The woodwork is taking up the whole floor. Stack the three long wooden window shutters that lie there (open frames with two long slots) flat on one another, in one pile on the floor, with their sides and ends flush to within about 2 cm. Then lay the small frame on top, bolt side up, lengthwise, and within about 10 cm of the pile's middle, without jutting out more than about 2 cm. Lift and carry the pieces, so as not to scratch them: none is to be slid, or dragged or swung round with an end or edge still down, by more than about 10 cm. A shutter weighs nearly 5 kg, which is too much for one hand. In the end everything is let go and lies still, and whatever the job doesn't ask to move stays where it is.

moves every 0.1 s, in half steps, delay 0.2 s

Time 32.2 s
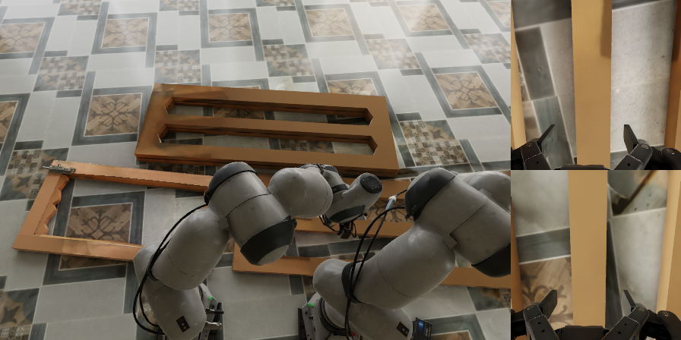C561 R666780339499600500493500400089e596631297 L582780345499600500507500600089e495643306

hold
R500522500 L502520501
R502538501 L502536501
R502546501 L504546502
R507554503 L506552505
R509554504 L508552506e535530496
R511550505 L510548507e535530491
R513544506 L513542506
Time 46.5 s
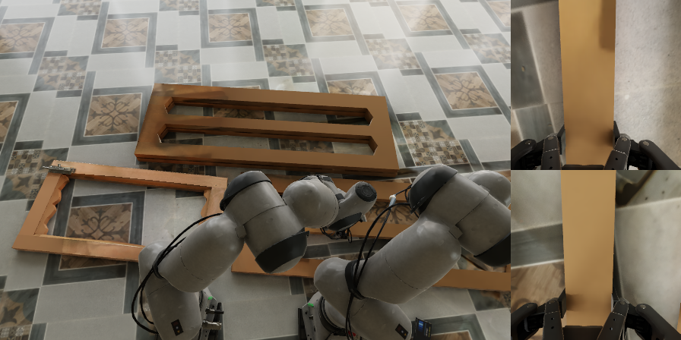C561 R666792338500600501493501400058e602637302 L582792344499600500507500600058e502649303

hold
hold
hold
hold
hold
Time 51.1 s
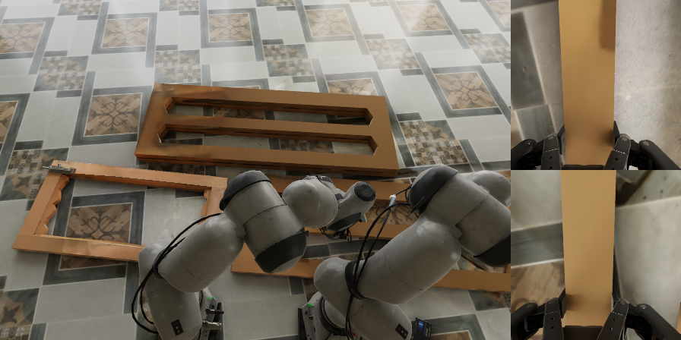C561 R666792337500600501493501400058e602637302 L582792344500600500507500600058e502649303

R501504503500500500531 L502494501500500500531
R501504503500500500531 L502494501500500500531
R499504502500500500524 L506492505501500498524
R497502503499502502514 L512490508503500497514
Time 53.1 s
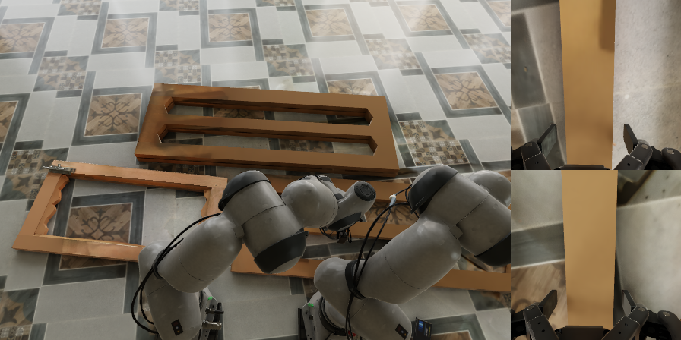C561 R666792338499600502492501400089e603637302 L582791344500600500507500600089e501648303

R501500498 L499508502499500502500
R502498496498500499500 L496512500501500503500
R502496496 L496514500
R502496495 L497510501
R502496495 L500506500
R503498493
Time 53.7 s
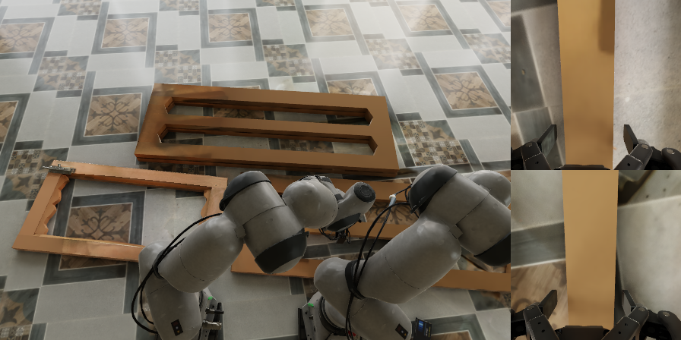C561 R666792338499600501492501400089e602637302 L581793344499600500508500600089e502649303

R503498493
R503496493
R502498495
R502498496
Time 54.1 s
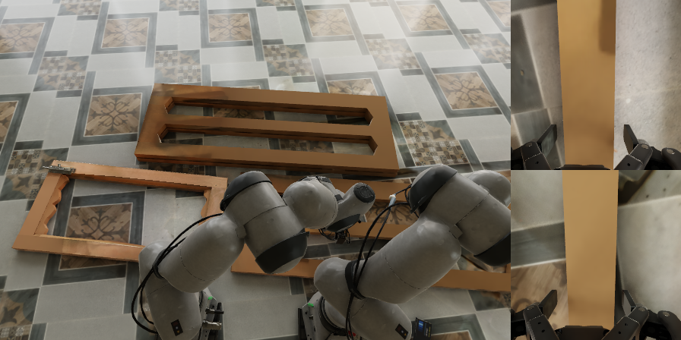C561 R666792338499600501492501400089e602637302 L581793344499600500508500600089e502649303

hold
hold
hold
hold
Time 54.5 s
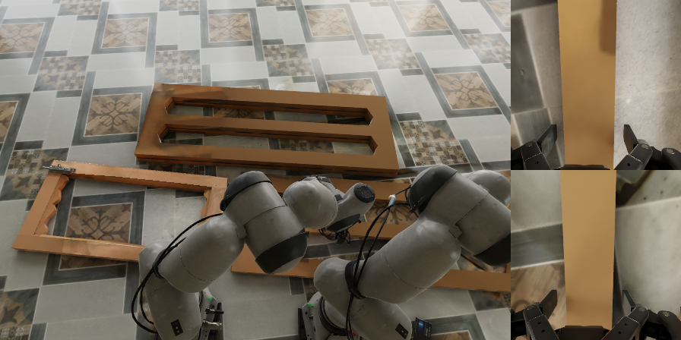C561 R666792337500600501492501400089e602637302 L581793344499600500507500600089e502649303

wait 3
R500498500500500500460 L502498501500500500460
R500498500500500500460 L502498501500500500460
R500498500500500500460 L502500501500500500460
R500498500500500500460 L500500500500500500460
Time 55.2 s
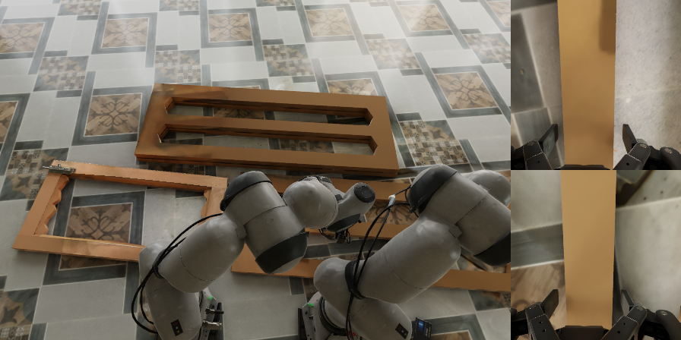C561 R666792337500600501492501400081e602637302 L581793344499600500507500600081e502649303

R500498500500500500460 L500500500500500500460
R500498500500500500460 L500500500500500500460
R500498500500500500460 L499500502500500500460
R500498500500500500460 L499500502500500500460
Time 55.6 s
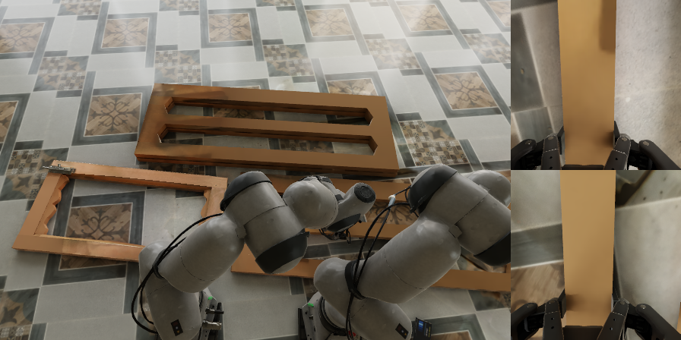C561 R666792337500600500492500400058e602637302 L581793344499600501507500600058e502649303

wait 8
R500490500 L499492502
R500482500 L499484502
R500482500 L499484502
R500482500 L499484502
R500482500 L499484502
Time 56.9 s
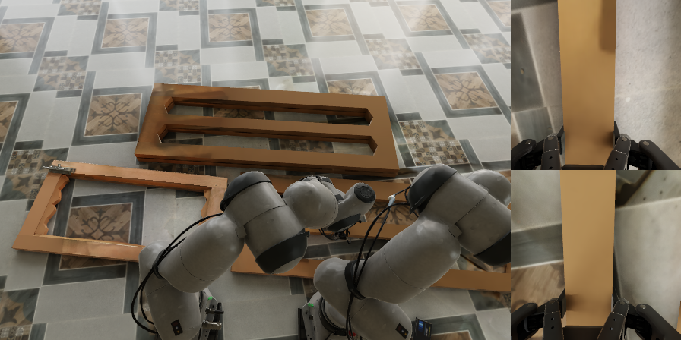C561 R666792337500600500492500400058e602637302 L581793344499600501507500600058e502649303

R500482500 L499484502
R500482500 L499484502
R500482500 L499484502
R500482500 L499484502
R500482500 L499484502
R500472500 L499474502
R500462500 L499464502
R500462500 L499464502
R503464503 L502466501
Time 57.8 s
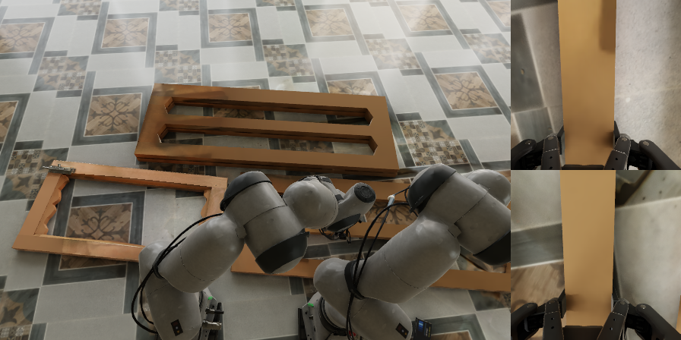C561 R666792337499600499492499400058e602637302 L581793344499600500508500600058e502649303

R505464504 L505466502
R506464505 L505466502
R506464505 L507466503
R506464505 L507466503
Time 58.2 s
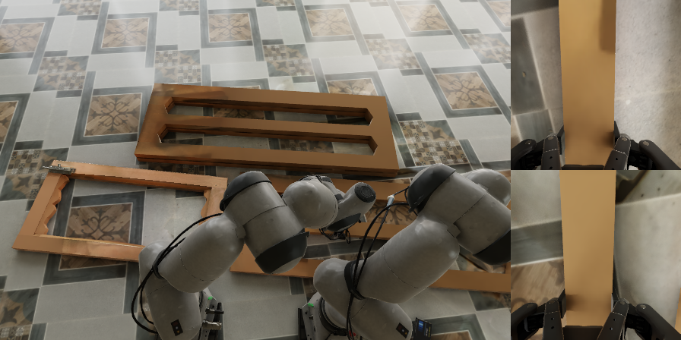C561 R665792337498600498492498400058e602637302 L580793344498600500508500600058e502649303

R508466506 L507466503
R510466507504498495490 L509468504
R510468507504498495490 L509470504
R510472507504498495490 L509476504
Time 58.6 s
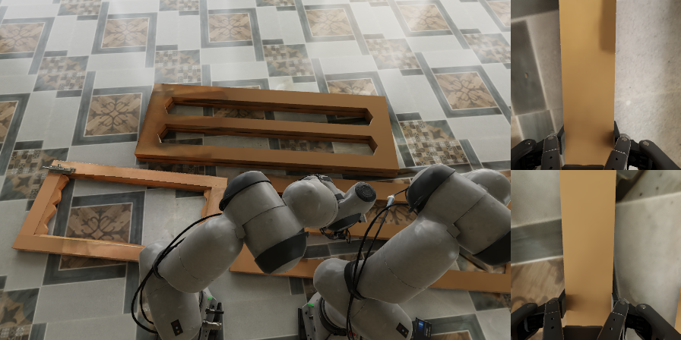C561 R665791336498600498492498400058e601636302 L580792343497600500508500600058e502648303

R506478505504498495490 L505484502
R503486503 L503494499
R500494500
L499504497
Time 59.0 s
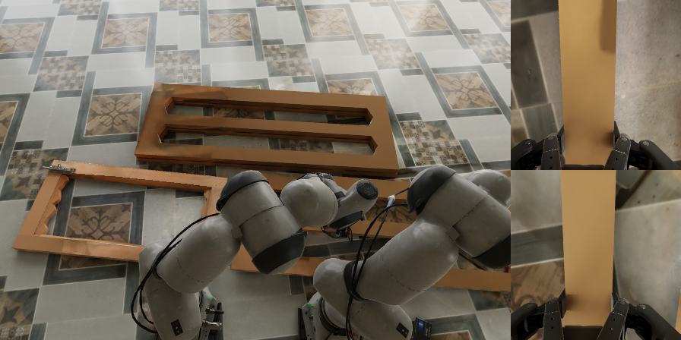C561 R666788337499600499492499400058e600635300 L581788344499600501508499600058e500647302

L501506498
R504504502 L503506499
R505502504 L504504500
R506502505 L506502501
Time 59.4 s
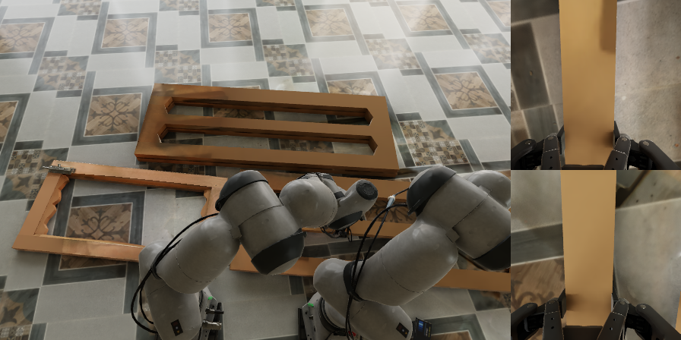C561 R665787337499600499492499400058e599634300 L580788344498600500508500600058e500646302

R506502505 L506502501
R506482505 L506484501
R506466505 L506468501
R505446504 L504446500
R504428502 L503428499
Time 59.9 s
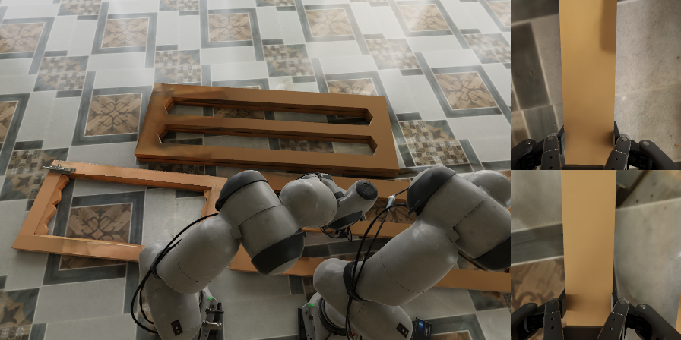C561 R666787337500600500492500400058e599633299 L581788344499600501508500600058e500646302

R498410499 L499408497
R494400495 L495394496
R482394505 L482388505e453448468
R471394516 L471386516e448448468
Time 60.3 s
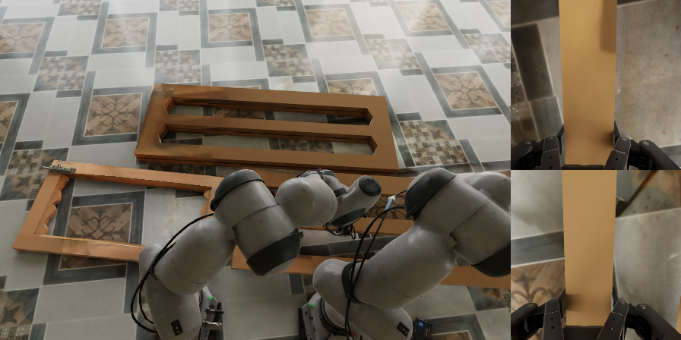C561 R667778338502600501493501400058e595630295 L582780345500600501507499600058e497643301

R451418537 L452412538
R437446553 L439440554
R431470561498504505490 L435466563
R429488567496504505490 L432484568
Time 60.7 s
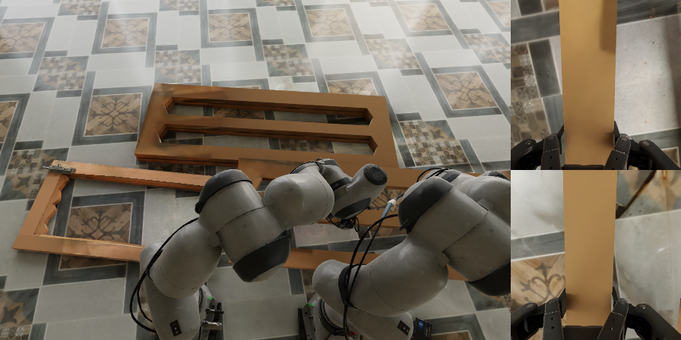C561 R664765341502600502494502400058e588625288 L579766348499600502507498600058e491637297

R432496570496502505490 L435492572
R435496572496502505490 L440494572
R439494574 L443494573
R440494576 L444492576
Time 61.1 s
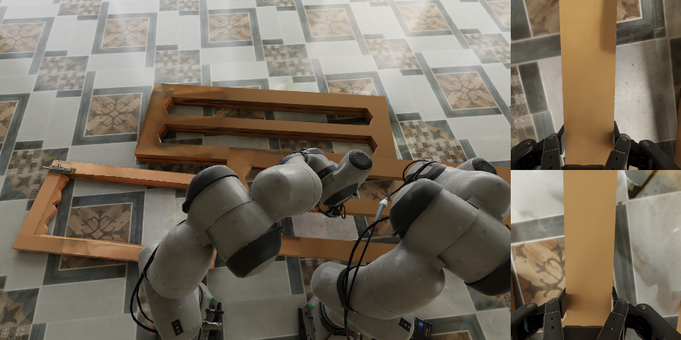C561 R653763351501600502493502400058e584624288 L568764358498600501507499600058e486634299

R442494577 L447490575
R445496580 L448490578
R445496585 L449490580
R447498586 L451490581
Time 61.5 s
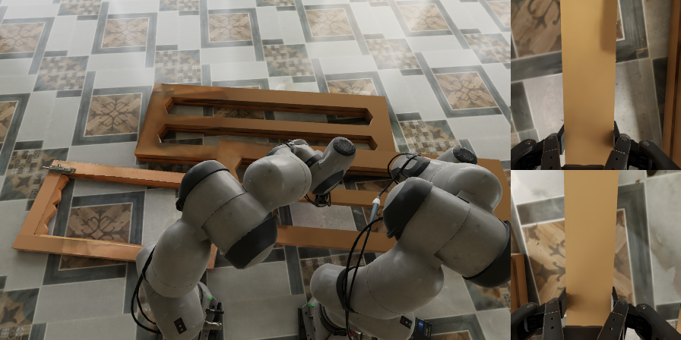C561 R643763361500600502493502400058e582624290 L558765368497600501508500600058e484634302

R448502588495502502490 L451490581
R446504592495502502490 L448490587e487506529
R441506599495506502490 L445488600501504494490e485508533
R435504607495508502490 L440486616501506494490
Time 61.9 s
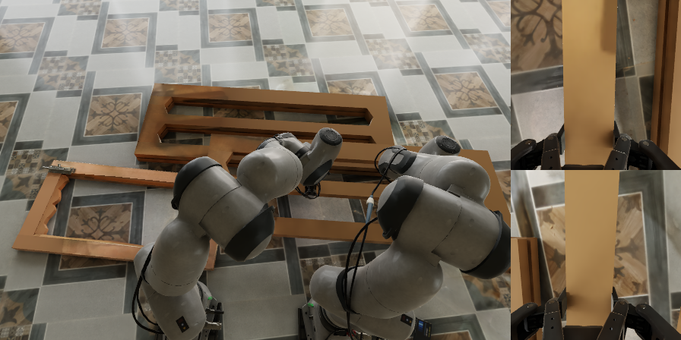C561 R635763369501600502495502400058e580624292 L549766375496600500506500600058e482633304

R434506609495506502490 L440488616502504495490
R443508604495506502490 L448490608502504496490e494516539
R443510604495508502490 L447490614502506496490
R443512604495508502490 L450494613502506496490
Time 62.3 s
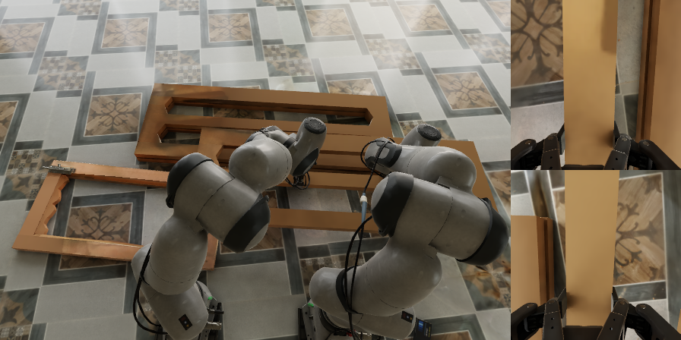C561 R624763380501600502496502400058e578625296 L539765386497600500505500600058e479634308

R447514599494506504490 L452498603501506498490
R449516595494504504490 L454502598
R449518595492504503490 L455504596
R449518595492504503490 L453504595
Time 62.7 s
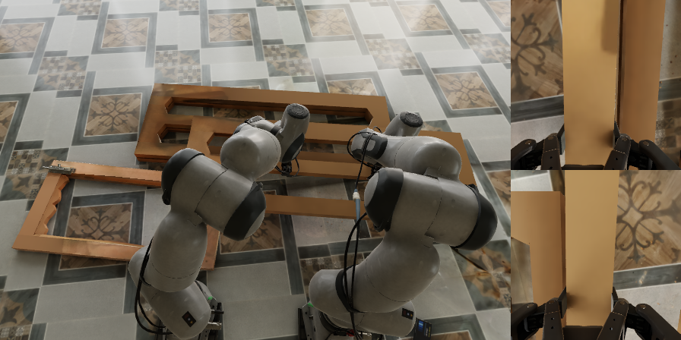C561 R614763393501600503495503400058e577627302 L529765399498600501506499600058e477635312

R446518596492504503490 L450506598
R444518597493504501490 L449506600
R442520597493504501490 L449506600
R442520597493504501490 L447508599
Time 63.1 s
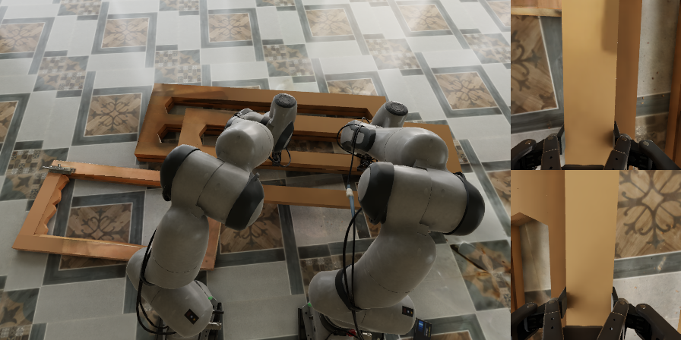C561 R605763403500600503495503400058e576630308 L520765410499600501506499600058e475637317

R442522597493504501490 L447508599
R442524597493504501490 L447510599
R440524596493504501490 L447510599
R439526598493504501490 L446510601
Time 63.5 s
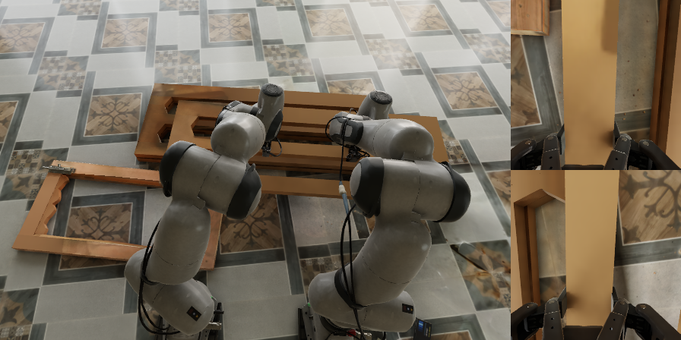C561 R596764415501600503495503400058e574634314 L510765421499600501505499600058e474640322

R440526596493504501490 L445512600
R437528597493504501490 L445512600
R437530597493504501490 L445514600
R436532594493504501490 L445516600
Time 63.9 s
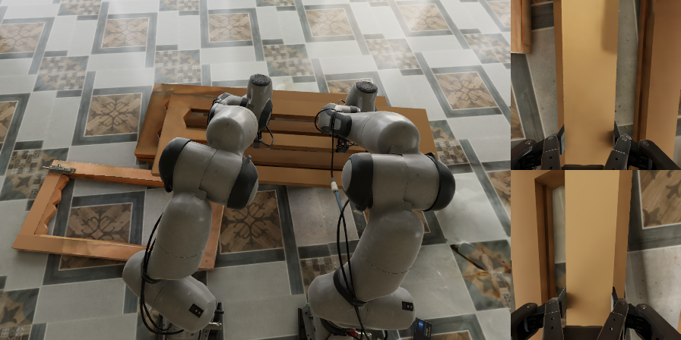C561 R587764426501600504495504400058e572639321 L501766432499600501505499600058e472645328

R436534594493504501490 L443518599
R435536596493504501490 L443518599
R434538593493504501490 L443520599
R434542595493504501490 L443522599
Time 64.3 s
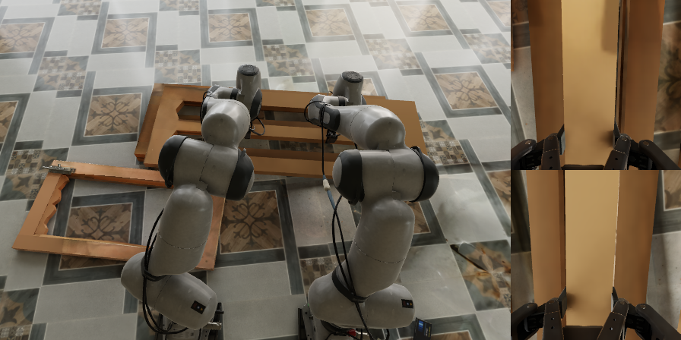C561 R577764437501600504495504400058e569645327 L492766443499600501505499600058e470650335

R434544595493504501490 L442526601
R444548582493506501490 L452528588
R445556580493506501490 L453538586498504499490
R447560575491506500490 L457540582
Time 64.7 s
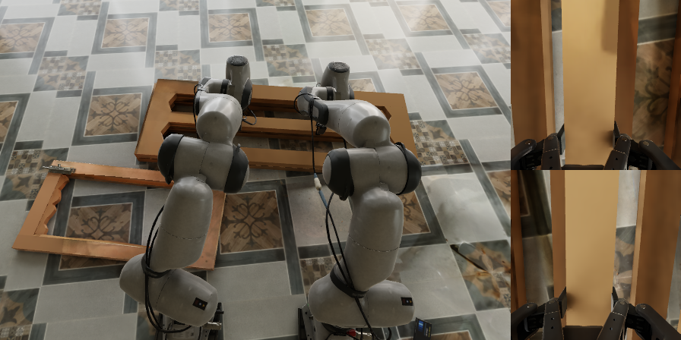C561 R568765448500600504496504400058e566654334 L482767454499600501505499600058e467658342

R460558561491506500490 L467538569
R471570546493506501490 L478550554498506499490
R480578530493506501490 L490556542498506499490
R490578517491506500490 L498558530496506498490
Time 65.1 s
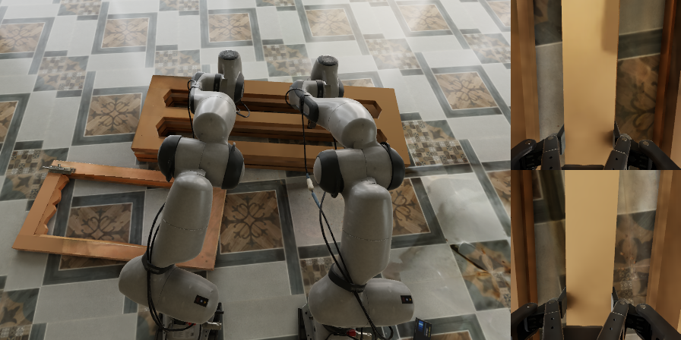C561 R561767457501600503496504400058e564664340 L475769462498600501504499600058e464667347

R494578508491506500490 L502556521496506498490
R494572504491506500490 L503552517496506498490
R493566501493506501490 L502546514498506499490
R493560501493506501490 L501538513499506497490
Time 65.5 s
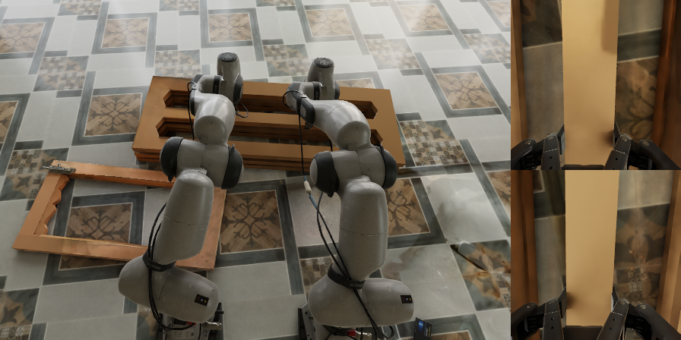C561 R560773460501600503496503400058e563670343 L474775465498600501504499600058e463673350

R493556501493506501490 L501536513499506497490
R492556503495506502490 L500536515499506497490
R492556503495506502490 L500534515501506498490
R492556503495506502490 L500534515501506498490
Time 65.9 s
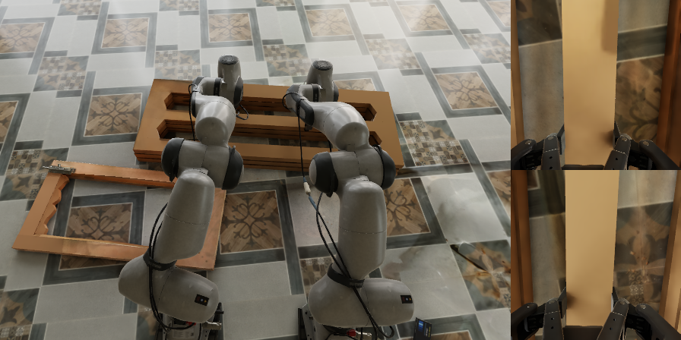C561 R560776460501600502496502400058e563672344 L474778465498600500504500600058e464675351

R493556501495506502490 L501536513499506497490
R493556501495506502490 L501536513499506497490
R491556500495506502490 L501534512499506497490
R492556499495506502490 L500534511499506497490
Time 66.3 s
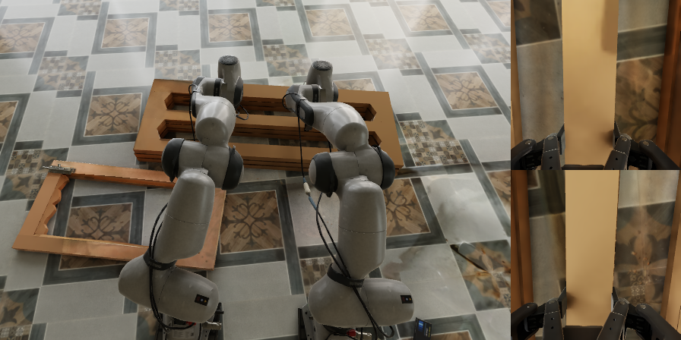C561 R560776460501600503496503400058e563673344 L474779465498600500504500600058e464676351

R492556499495506502490 L500534509499506497490
R500500500500500500490 L500500500500500500490
R500500500 L500500500
hold
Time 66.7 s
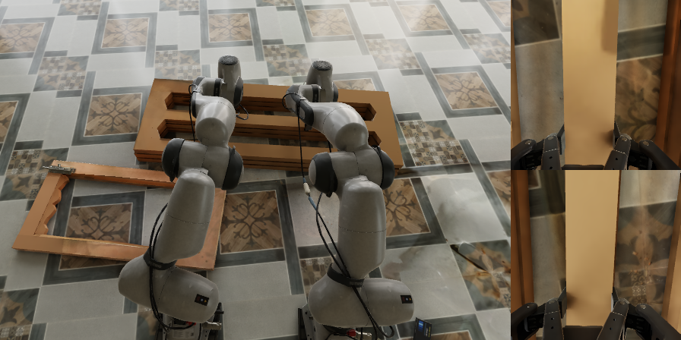C561 R560777461501600503496503400058e563673344 L474779466498600501505499600058e464676351

hold
hold
hold
hold
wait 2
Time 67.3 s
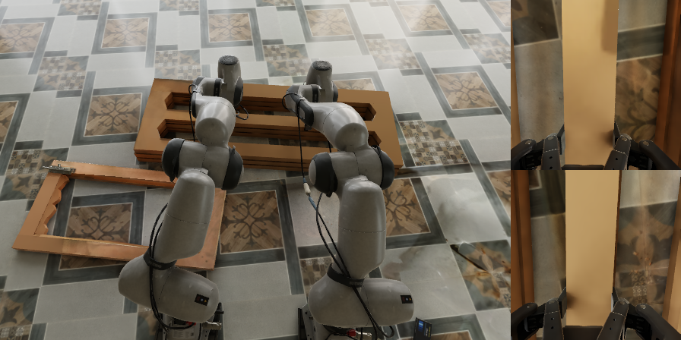C561 R560777461501600503496503400058e563673344 L474779466498600501505499600058e463676351

hold
hold
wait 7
R499498497500500500531 L501498498500500500531
R499496497500500500531 L501496498500500500531
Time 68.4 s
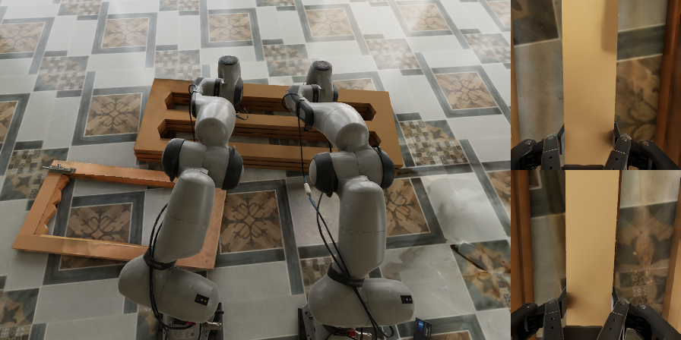C561 R560777461501600503496503400058e563673344 L474779466498600501505499600058e463676351

R499478497500500500531 L501478498500500500531
R496478489497500503524 L500476491497500501524
R493490475490502502514 L501480478493500501514
R491506461485500504500 L503486473490500502505
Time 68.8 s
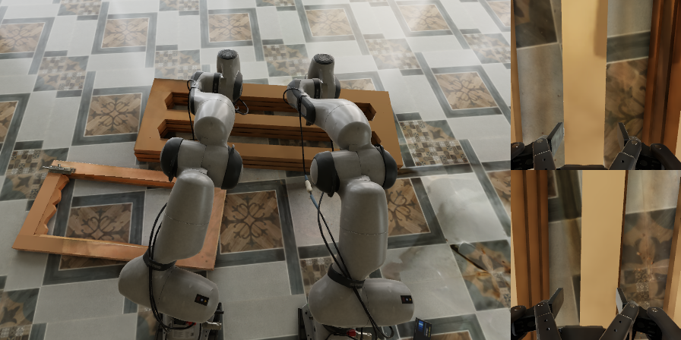C561 R561766465502600508497508400080e563670343 L474770469499600504504496600079e463673350

R474514445484494502500 L477490457490508502500
R459516434484488502500 L453490444492514503500
R447540422483484499500 L429514429491520505500
R440566412483480499500 L416540414489522504500
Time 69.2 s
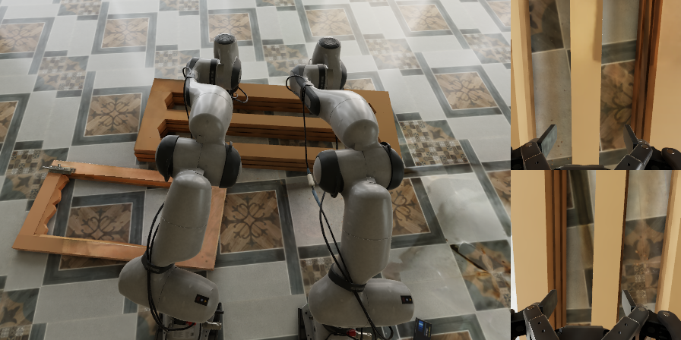C561 R561749466502599511497511401089e563663340 L473754469499600505505495600089e462666347

R439588405484480497500 L411560410489524504500
R454600416483484499500 L437576424490520502500
R458606422486484498500 L439582425492520503500
R457606424487482499500 L441582426494524504500
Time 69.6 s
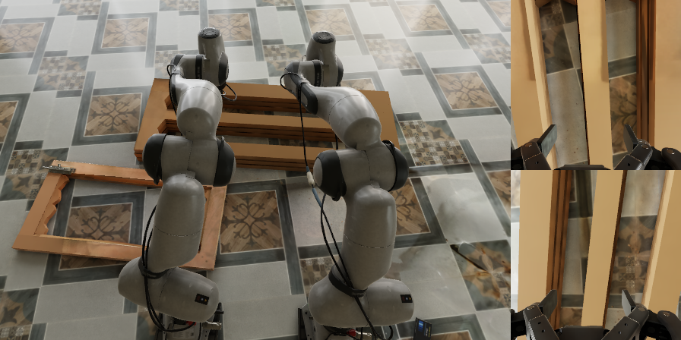C561 R554742461503599511505511401089e561655335 L461747463500600504513496599089e458655342

R453604422490480498500 L432580422493526506500
R459602429489484500500 L448576431493522506500
R458600427489484500500 L444572429494522504500
R458598427489482500500 L442572428494524504500
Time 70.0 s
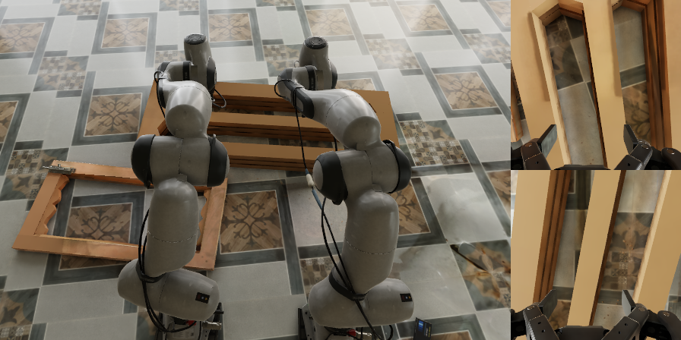C561 R549743455504599511514510401089e560650331 L451748456500600504522497598089e455649338

R455598423490480498500 L431572423494526504500
R463598431489484500500 L447572433494520504500
R459596429490484498500 L445572432494522504500
R460596428490482498500 L444570429494524504500
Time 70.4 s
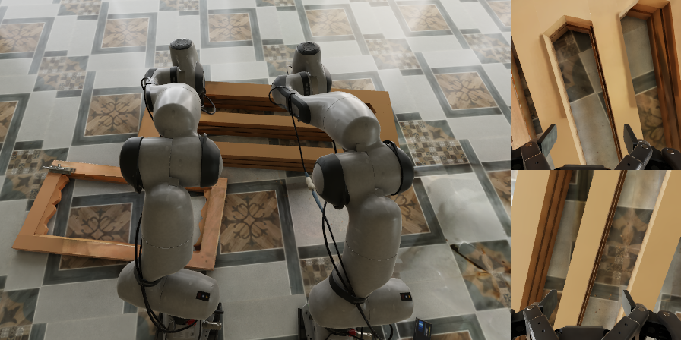C561 R543743450505599512522511403089e558646327 L441748450500600503530497595089e451644334

R454596425490480498500 L435570425496528505500
R465596432489486500500 L450570436496522505500
R463594431489484500500 L447568433494522504500
R464592429492484499500 L445568432493524506500
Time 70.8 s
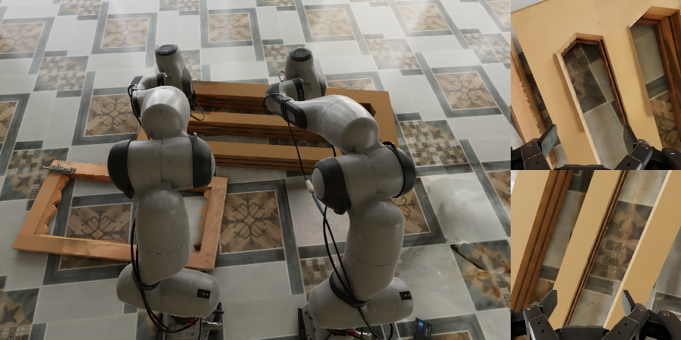C561 R538743445506599513530511405089e557642324 L430749444501600504538496592089e448640330

R458592427492480499500 L436568428493528506500
R466592433490484498500 L451566437495522506500
R465592432490484498500 L450566436494524504500
R463590431490484498500 L447564433494526504500
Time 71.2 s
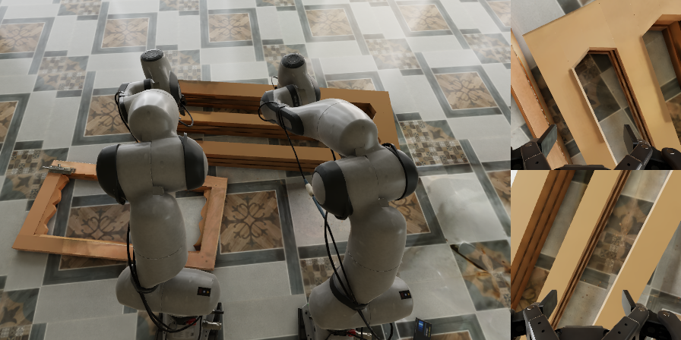C561 R532743440507599515538512408089e556639320 L420749437501600503546497589089e444637327

R458590427492482499500 L438564429494528504500
R467590435489486500500 L451564439494522504500
R466588433490484498500 L449564438494522504500
R466588433490482498500 L448564435496526505500
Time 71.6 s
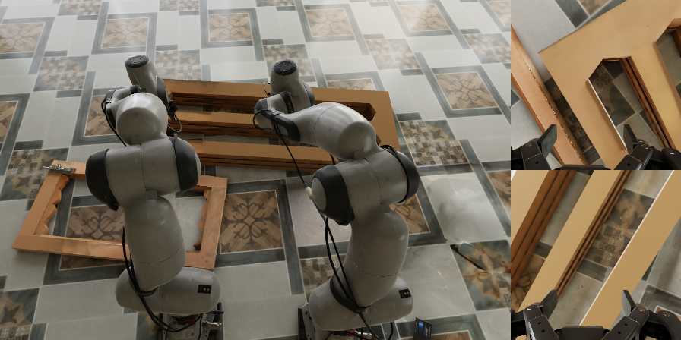C561 R527744435507598517545512411089e555636317 L410749431501600503554497584089e441635324

R462588428492480499500 L439564431496528505500
R469588436491484500500 L454564440494524504500
R468586433490484498500 L451562437493524506500
R467586431490484498500 L450562436493526506500
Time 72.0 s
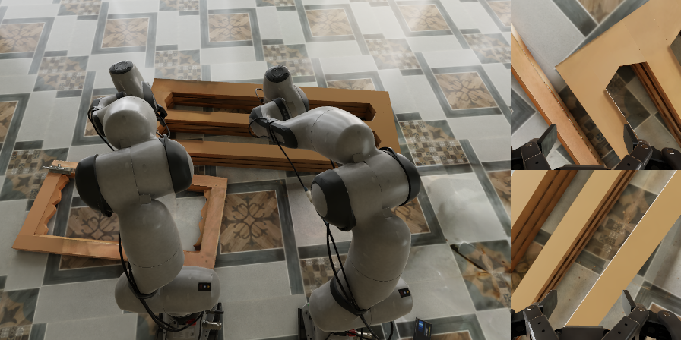C561 R521744430507598518552512416089e554634314 L400749425501600504561496579089e438633321

R462584428490482498500 L440562432494528504500
R469584436490486498500 L456562441494522504500
R467584435490484498500 L452560439494522504500
R467584435492482499500 L451560439494526504500
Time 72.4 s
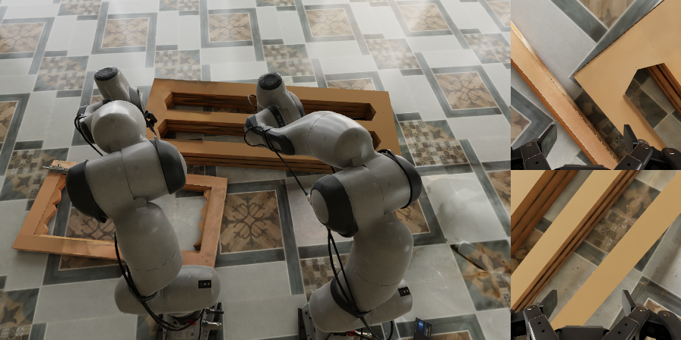C561 R516744425508598520559512420089e553632311 L390749418501600504568497573089e435632318

R463584431492480499500 L443562435492528503500
R471584437490486498500 L457562444492524503500
R470584434490486498500 L453562442492524503500
R468584433490484498500 L452564441492526503500
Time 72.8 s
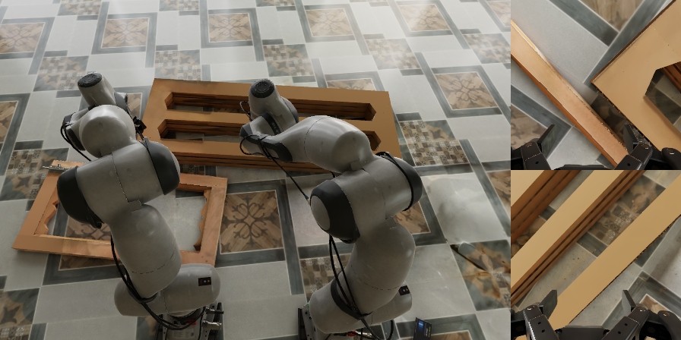C561 R511744421508597522566512426089e552631308 L380749412500600504574497567089e433631316

R463586431490482498500 L443564435492528503500
R473584438490486498500 L458564446492522503500
R471584437490486498500 L455566445495522502500
R469584436490484498500 L453566444495524502500
